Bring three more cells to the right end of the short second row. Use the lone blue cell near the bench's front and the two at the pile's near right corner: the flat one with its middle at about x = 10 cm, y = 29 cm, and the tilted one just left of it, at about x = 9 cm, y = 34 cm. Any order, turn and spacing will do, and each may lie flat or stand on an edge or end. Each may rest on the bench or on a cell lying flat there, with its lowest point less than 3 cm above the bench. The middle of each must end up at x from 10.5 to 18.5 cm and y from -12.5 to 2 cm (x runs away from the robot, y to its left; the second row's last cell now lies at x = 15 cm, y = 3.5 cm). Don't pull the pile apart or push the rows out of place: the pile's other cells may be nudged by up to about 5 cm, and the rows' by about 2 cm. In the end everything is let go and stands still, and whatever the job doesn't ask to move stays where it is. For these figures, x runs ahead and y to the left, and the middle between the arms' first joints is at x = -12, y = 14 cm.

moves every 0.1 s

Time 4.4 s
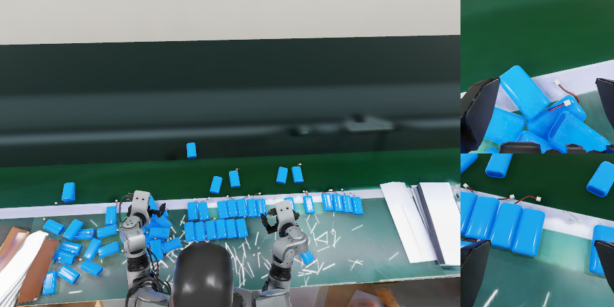C560 R544740335474562574595504530082e541730267 L439745343519563575598493481082e443729272

R492500498500495500500
R483500496499490500500
R469500493499482499500
R459499491500476498500
R448500489500470498494e514497496
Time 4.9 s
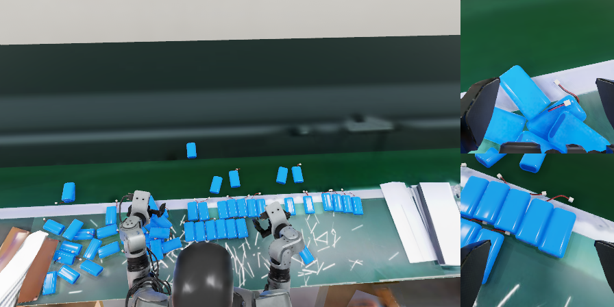C560 R533741332460564566587503549081e542730266 L439745343519563575598493481082e443729272

R442500487499467498494e517495501
R437503485498464499494
R435505484498464500500
R438506485499464499495
R440507484499464498500e503493520
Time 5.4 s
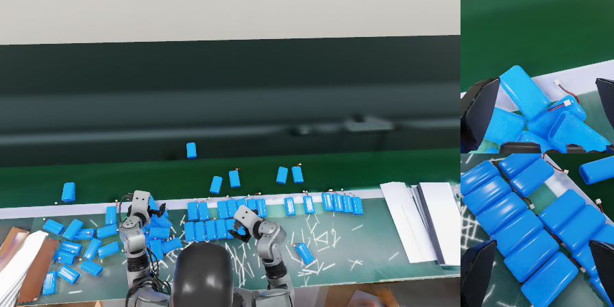C560 R507742324435567536550503587072e545728270 L439745343519563575598493481082e443729272

R441509484500465497500e501491525
R440510483499465498500
R440512483499465499495
R442512484500466498495
R449512485500469498495
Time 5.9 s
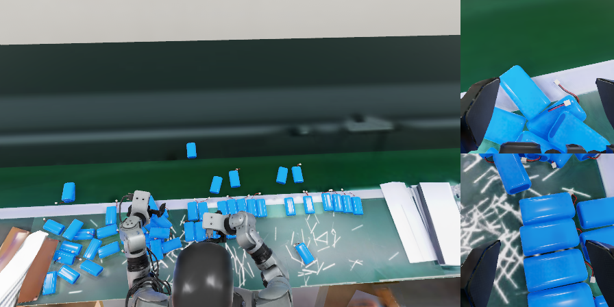C560 R482747316428570499499501600066e540725281 L439745343519563575598493481082e443729272

R454512487500472498500e479485528
R465510490500478499500e482485524
R471507492499483500500
R476504494499487501500
R479502497500489501500
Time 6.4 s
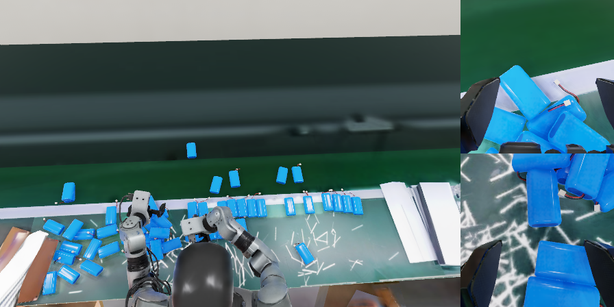C560 R469752311435572477469502595064e532720289 L439745343519563575598493481082e443729272

R488500499501494501500
R494497501
R496495502
R497494503
R497494504
R497494503
R497494503
R497494504
R497494504
R497494503
R497494503
R497494504
R497494503
R492499502500500502494
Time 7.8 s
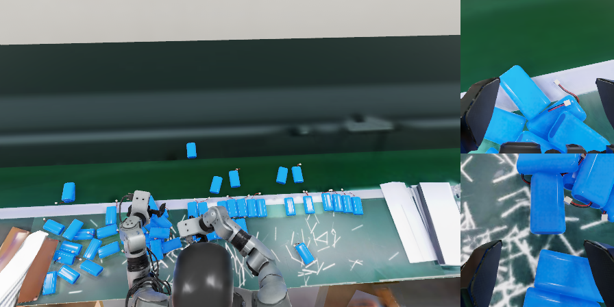C560 R467753310436572474465503594063e529719290 L439745343519563575598493481082e443729272

R487504501500500502494
R482511500500501502493
R478514499501501502495
R481513500
R485510501
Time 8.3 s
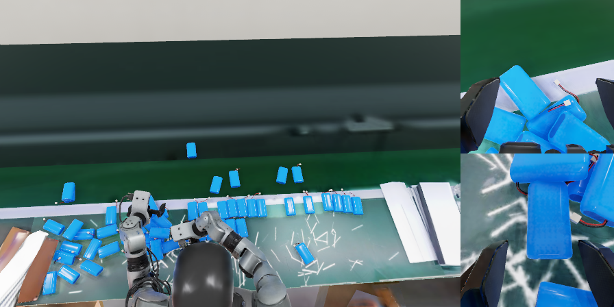C560 R460760308435571473465504594055e524719289 L439745343519563575598493481082e443729272

R489506502
R489504501
R493500502502500501460
R496499502501500500460
R499499502500500499460
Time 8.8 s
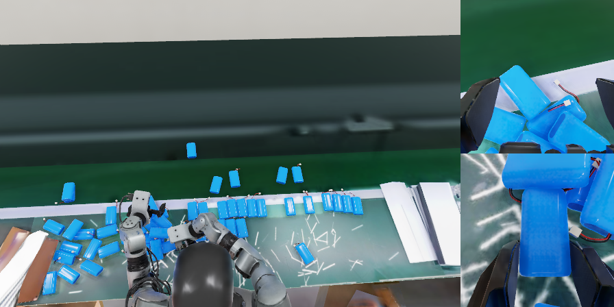C560 R457761308434571474465502594036e521718289 L439745343519563575598493481082e443729272

R499499502500500499465
R499499502500501500465
R499499501500501500465
R499499501
hold
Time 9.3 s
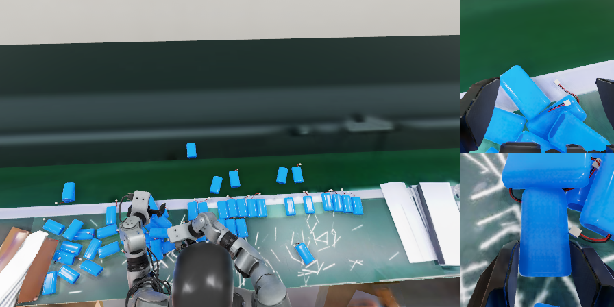C560 R457761308435571474465502594036e521718289 L439745343519563575598493481082e443729272

hold
hold
hold
hold
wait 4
R501491500 L501499497499506500500
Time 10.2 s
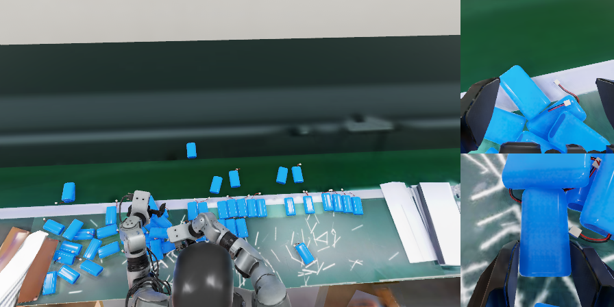C560 R457761308435571474466502594036e522718289 L438745343519563575598493481082e442728272

R502482498 L501498494498512501500
R507468495501501501490 L503498490497519501500
R510459493501502502490 L505497489497522501500
R530464497501512502490 L506497486496528501500
R549474503501521502490 L507497484496532501500
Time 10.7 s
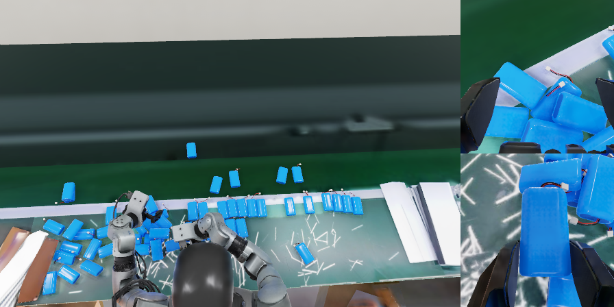C560 R466752307433572481476504597036e530721286 L439743338539567563587495452082e433723270

R562481509501528502490 L506498482496534502495
R563481511503529502490 L506498481496535502495
R565484512503530502490 L504498481496535503495
R567487514503531502490 L504497481497535503500
R568490514504531502490 L503498481498535504500
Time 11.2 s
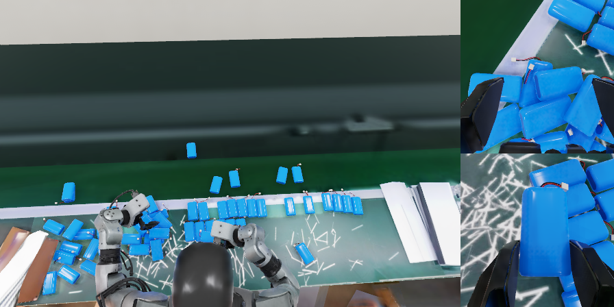C560 R495748311432572513523505597036e549726272 L441742330561573531551494414075e425714271

R569492516504531501490 L502499481498535505500e492478510
R570495516504531500490 L500500481499535505500e491474511
R570497516504531500490 L500501479499535504500
R563502513503527499490 L502503479499535503494
R556505511503523500490 L501503479500534504494
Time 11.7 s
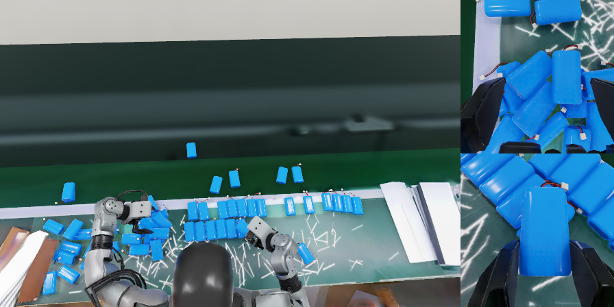C560 R525749318446572544565502576036e555727257 L442741323561579496499496400071e423702277

R541513508502517500490 L500506478500534504495
R530518505502512500490 L499508477500533504500
R515517503501505500490 L497508477500533504500
R507514501 L495509477501532505500
R501511500 L496509479502532505500
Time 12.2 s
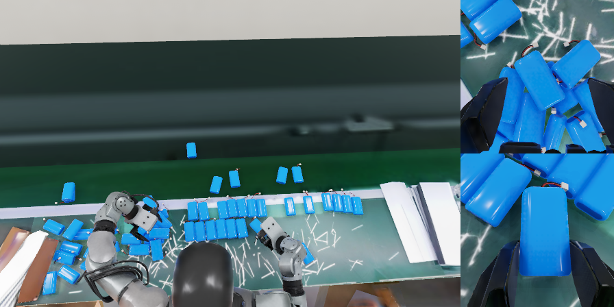C560 R535757320454572552576502565036e553728253 L444744314544583467447495415068e426693286

R500511500 L496509480503533504500
R499510500 L498506484505533503495
R499510499 L497505485505532503495
R498506498501499500517 L497506487505530503500
R498502498501498501517 L499505489506528502500
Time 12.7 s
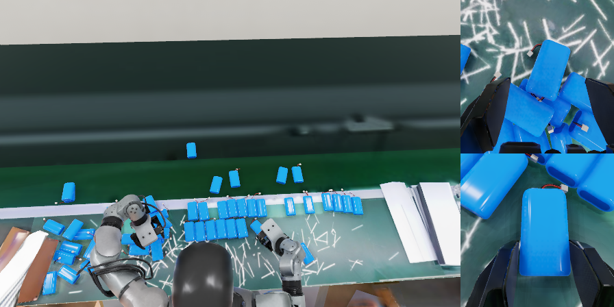C560 R535761321454572552576501565043e552728252 L443747306521586454414494450064e428692288

R498499499501498501514 L500503493506521501500e504491505
R498499499 L500502496505516500500e504490505
L498503495503513501500
R499499498 L498505494502512501500
L499501499502508500500
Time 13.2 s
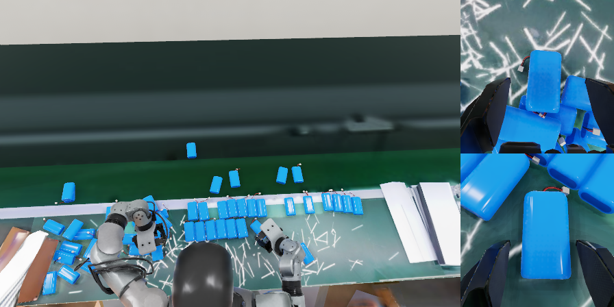C560 R535761321454571553576501565051e552728252 L444749302509588454404495472064e429690290

L499499503502503500500
L500498504
L500498505
L500498505
L500498505
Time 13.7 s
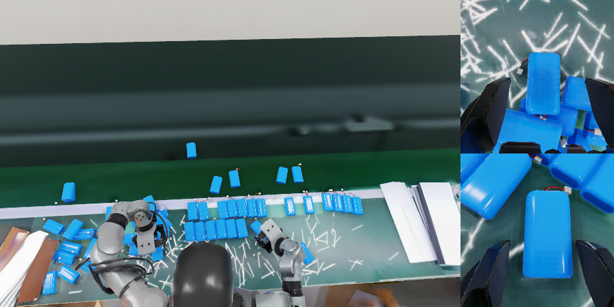C560 R535761320453571552575502566051e552728251 L444749302508588454403495475064e429690290

L500498505
L501498505
L501498504
L502499503
L502499502
L501499502
L501499502
L500499502
L501499502
L501499502
L501499502
L501499502
L501499502
L501499502
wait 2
R501492499 L501499502
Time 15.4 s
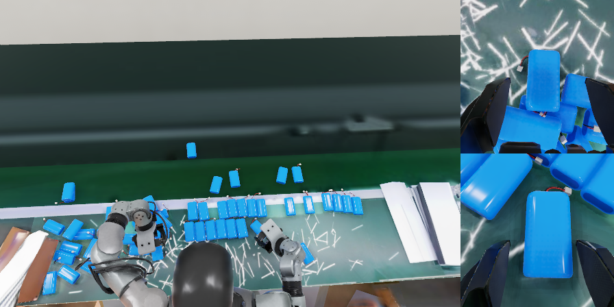C560 R535760320453571552575502566051e553728251 L444749303508589455403495474064e429689290

R502484498 L501499502
R507472494499501499500
R511464491
R530470481495506497500
R547480472492510495500
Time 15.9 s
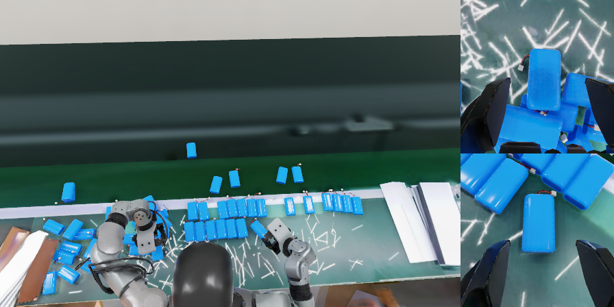C560 R542749316457575551577501564051e558724250 L444749303508589455403496474064e429689290

R558491467490512493507
R561494467490512493507
R558498470491511494507
R555501473492511495500e516475481
R545503478493509496500e514477484
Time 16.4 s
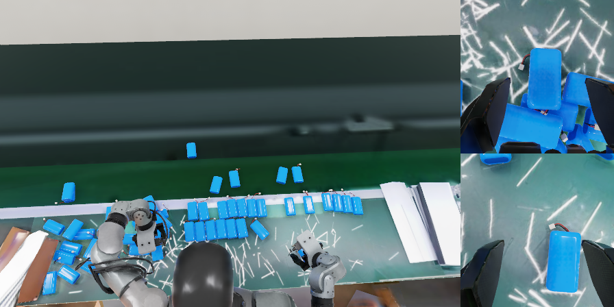C560 R566748302472586543585501552061e565716241 L444749303508589455404496474064e429689290

R538503482494508497500
R528503489497507498500
R524502490497506497500
R515501494498504498500
R510500496e504493497
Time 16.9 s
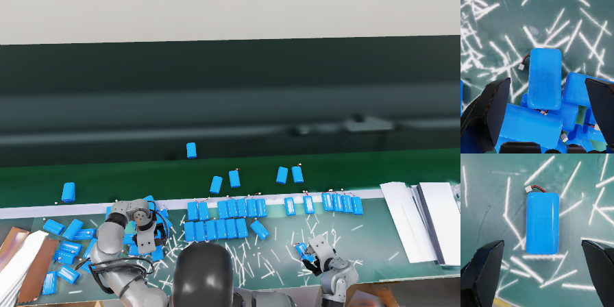C560 R575749298477588541588502547061e568711239 L444749303508589455404496474064e429689290

R507500498e503494497
R505500498
R504501499
R505501498
R505501498
R505500498
R505500498
R505501498
R505501498
R505500498
R505500498
R503507500 L500507498500502500494
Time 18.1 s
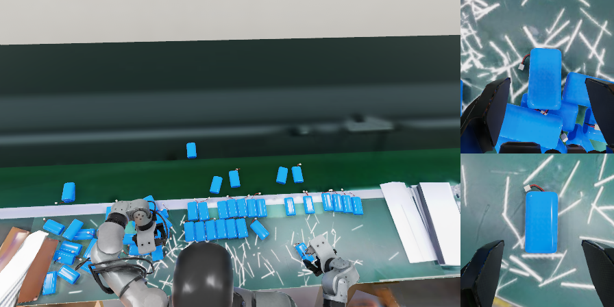C560 R575749298477588541588501547061e569710239 L444749303509589455404496474062e429690290

R501514502 L500514496500503500494
R500523505500501499500 L499522492500504501493
R499527507 L499526491501504501500
R501524506 L499523492501503501500
R502520504 L499518493
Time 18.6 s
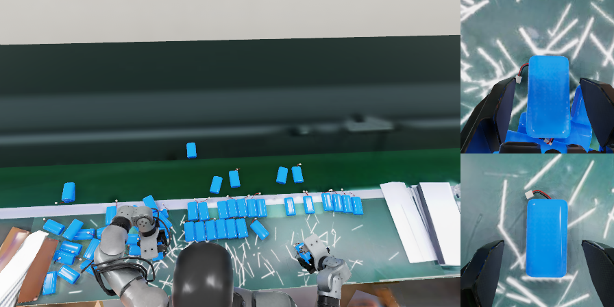C560 R572758301476588541588502547061e567714241 L445758300508589455403497476054e429695289

R502515503 L499513494
R502513502 L499511494
R504509500499501499460 L499507496500501501460
R505505499499501499460 L499505498500501501460
R505502499499502499460 L501503499500500501461
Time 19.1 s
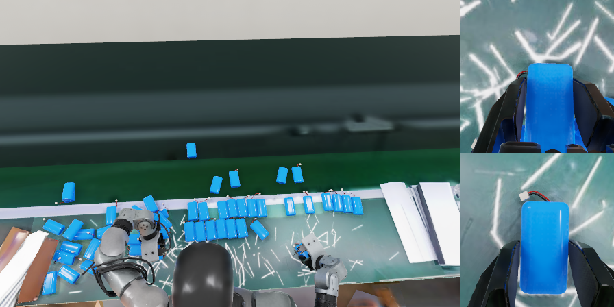C560 R572761303476588541588502547035e566715242 L445761299508589455403497478036e429696289

R504502499499502499465 L499502498500501501465
R504502498499501499465 L500502498499501501465
R504501498499501499465 L499502498499501500465
R504501499 L499502498
R504501498 L499502498
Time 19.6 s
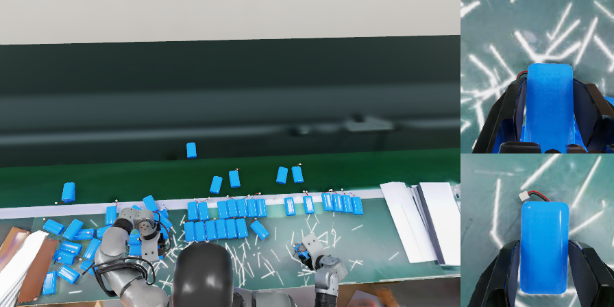C560 R572761303476588541588502547035e566715242 L445761299507589455402497479036e429696289

R503501498 L499502498
R504501498 L499502498
R504501498 L499502498
R503501499 L499502498
R504501499 L499502498
R504502498 L499502498
R503502498 L500502498
R504501499 L500502498
R504501498 L500502498
R504502498 L500502498
R504501499 L500502498
R504494498 L500502498
R504486497 L500501498
R503472499 L500501498
R503462501500501498490 L500502498
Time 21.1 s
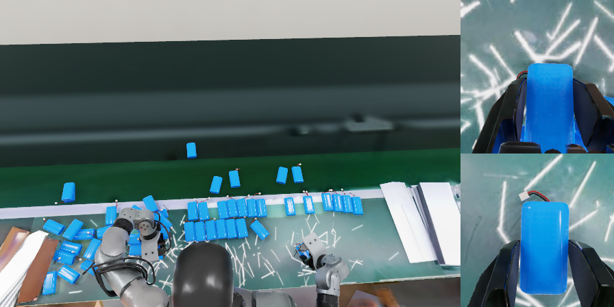C560 R572756302477589540588502548035e568714243 L445761299507589455402497479036e429696289

R486468517500496499490 L500502498
R472477532501492500490 L500501498
R461491540500489500490 L500502498
R460500538498490500490 L500502498
R467510532497492499490 L500501498
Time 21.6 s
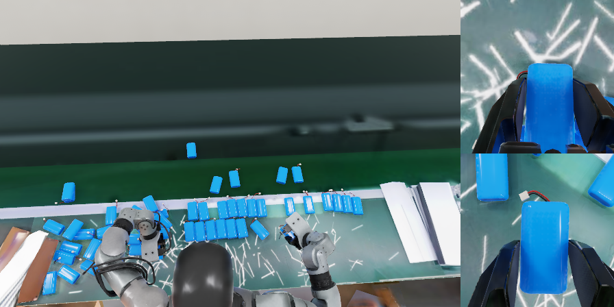C560 R556747317469587538579501561035e570713257 L445761299507589455402497479036e429696289

R474516527497493498490 L500502498
R486523517497496498490 L500502498
R494524512499498498490 L500502498
R501521506 L500502498
R504514506 L500502498
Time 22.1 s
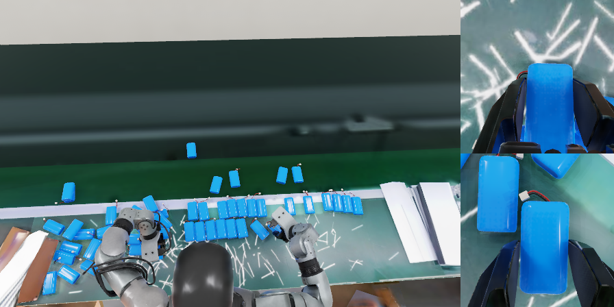C560 R549756322466588533575504567035e567716265 L445761299507589455402497479036e429696289

R505510505502501498490 L500493496
R505510503 L501484495
R505510503 L508470494499497500490
R505510503 L517462495498494499490
R505506503500501498517 L540468500496483498490
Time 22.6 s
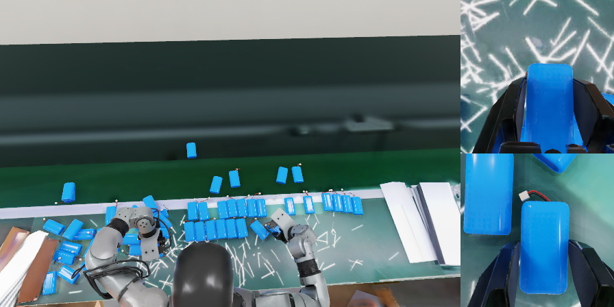C560 R549760322467588533575503567036e566717264 L448751299508590457404496472036e427689287

R504503503500501498517 L559478506494475497490
R504501503501501498514 L570484511493468497490
R505499503 L571485514493466497490
R506492502 L571487515494465496490
R506485501 L571488517494464496490
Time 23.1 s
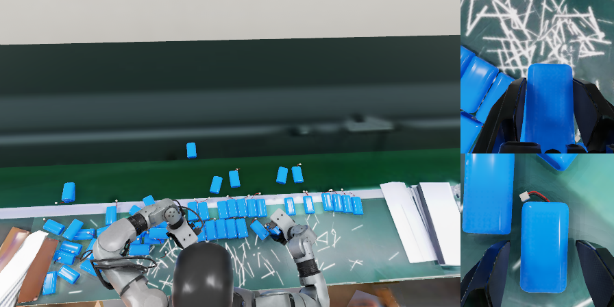C560 R549760322467588533574503567051e566717264 L477745306532586460426496432036e433686293

R509472499 L572489518495464495490
R511464498 L572490519496464495490
R527466501501502500505 L571491519497465494490e531511516
R542472505502502502505 L571492520498465494490e535516514
R551480508502503502508 L570494522499465493490
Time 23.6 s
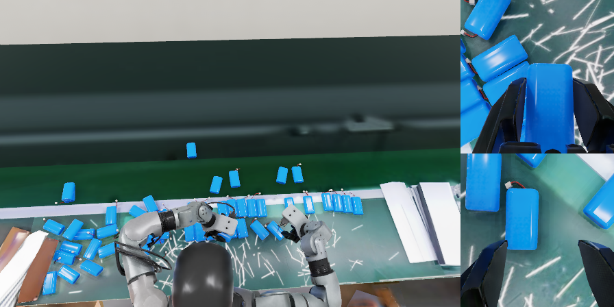C560 R559748322468589533574502567056e571710264 L509745314554582478469495405036e447690301

R550483509503502502505 L568494525499464494490
R543487508503502502505 L560499524499467494490
R537488508503502501500 L553502522499470494490
R527490507503502501500e506483506 L539508519500477495490
R521492506e506483505 L528511516501483496490
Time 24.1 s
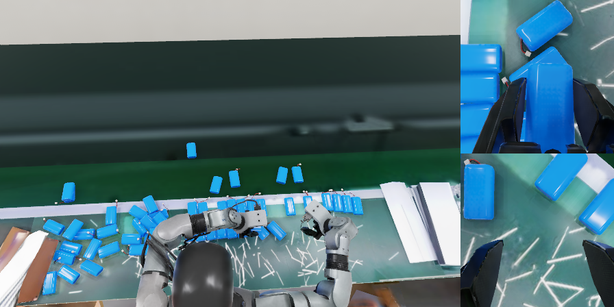C560 R575744325467587535575502566062e574704266 L532749321562579503510496401036e465698302

R511496504 L515511512501491497490
R506498503 L509508508501496497490
R504497503 L506506505502499497490
R505496503 L504506503
R505495503 L504505502502501498490
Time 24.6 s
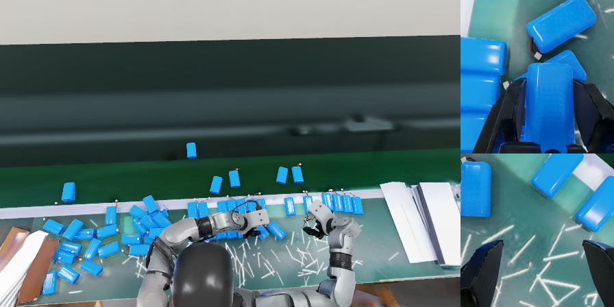C560 R576744325466587535575503567062e575702266 L534755323562578507517495402036e469702301

R505495503e503491500 L504504502502501498490
R504496503e503491500 L504501502501501498517
R504497502 L505498501501501497517
R503499502 L504497500501501498514
R505497502 L504496499
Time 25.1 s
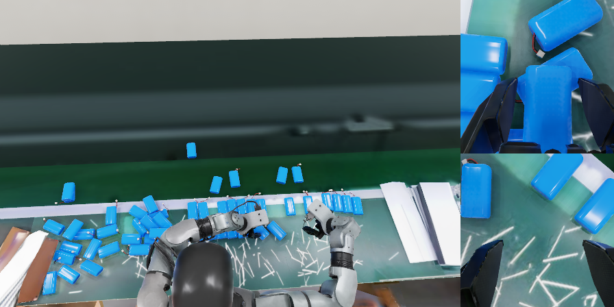C560 R575744325465587535574502567062e576700266 L534757323562578508518496402051e469704300

R506497502 L504496500
R506496502 L505496499
R506496502 L504496499
R505496502 L503496500
R505496502 L504496500
R505496502 L504495499
R505496502 L504496499
R506496502 L504496499
R505497502 L504496499
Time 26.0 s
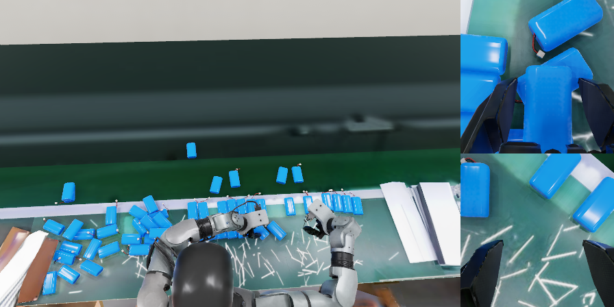C560 R576743325466587536575502566062e576700266 L534757323562578508518496402052e469704300

R504498502 L504496499
R502497502 L504496499
R502497502 L504495499
R502497502 L504496499
R502497502 L504496499
R502497502 L504495499
R502497502 L504495499
R502497502 L504496499
R501498502 L504496499
R501498502 L504496499
R501498502 L504496499
R501498502 L504496499
R501498502 L504496499
R501498502 L504496499
L503496500
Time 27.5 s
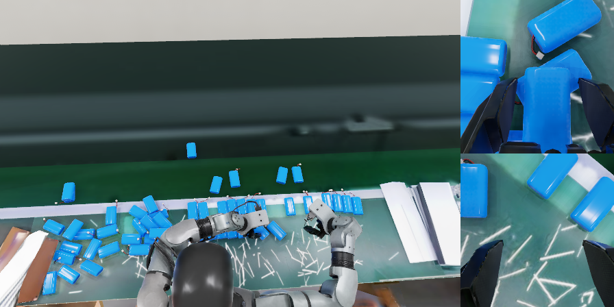C560 R576743326466587537575502566062e576700266 L534757323563578508517496402052e469703300

L502497500
L502497500
L503497500
L503497500
L502497501
L501497501
L502497501
L502497500
L502497501
L501488500
L499479500
L493466499500501499509
L489459498498501499509
L476459498498501499513
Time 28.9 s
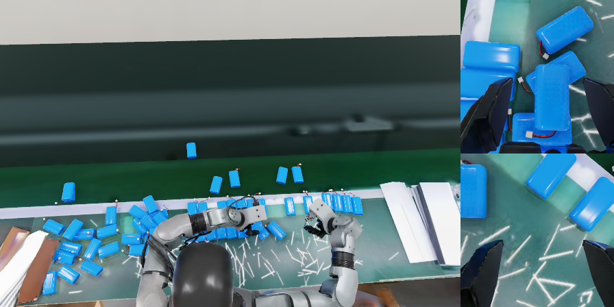C560 R577743326466587537576501566062e576700266 L530746325562578509517498401062e464698302

L466463497498501499509
L464470499499501499509
L472474496499502498505
L482480495498503498505
L487484498
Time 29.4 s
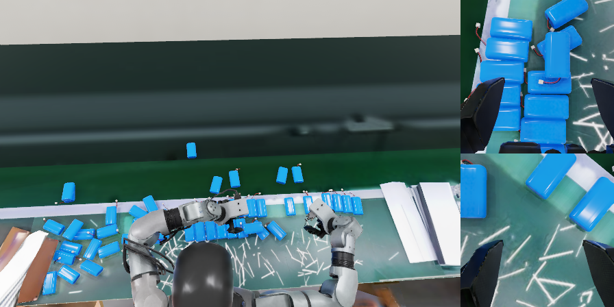C560 R577743326466587537576501566062e576700266 L516736325562578508517497401074e450691302

L496489498e494500498
L499493499e497503499
L501495500
L501495502
L501496502
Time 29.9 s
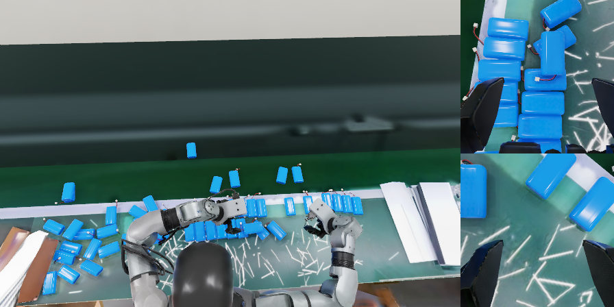C560 R577743326466587537576501566062e576700266 L515735324563577506516495401075e449691302

L501496502
L501496502
L501496502
L501496502
L501496502
L500497502
L500498501
hold
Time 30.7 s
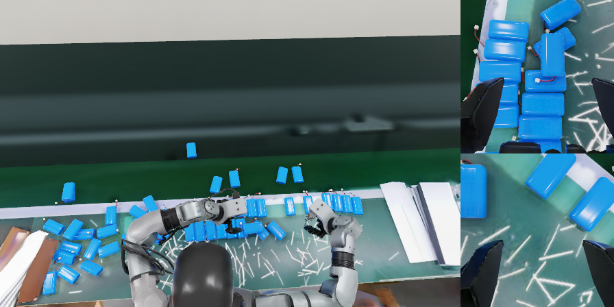C560 R577743326466587537576501566062e576700266 L515734324563577506516495401075e449691302

hold
hold
hold
hold
hold
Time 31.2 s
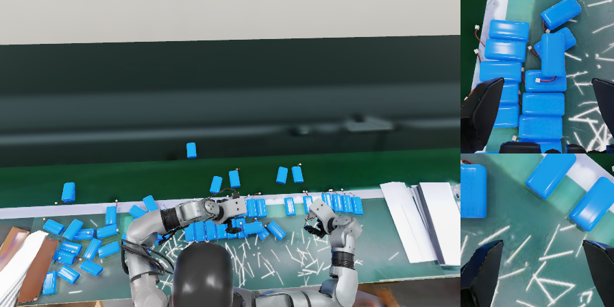C560 R577743326466587537576501566062e576700266 L515734324564577506516495401075e449691302

hold
hold
hold
hold
hold
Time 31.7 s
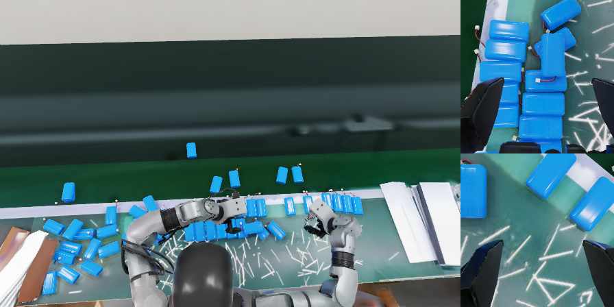C560 R577743326466587537576501566062e576700266 L515734324564577507516495401075e449691302

done
